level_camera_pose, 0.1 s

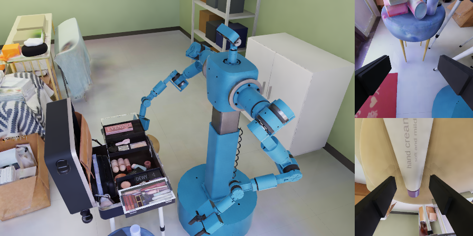R -311 1384 1780, -20 94 -27, 79 -1 -62, 51. L 83 1270 852, -71 67 -21, -28 0 96, 72. Base. Camera 1284, 0 56 83, 100 0 0
R422846695480594473579499438051 L521817463429567479472500596072 B500500500

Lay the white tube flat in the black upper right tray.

R422849695480594473579499438052
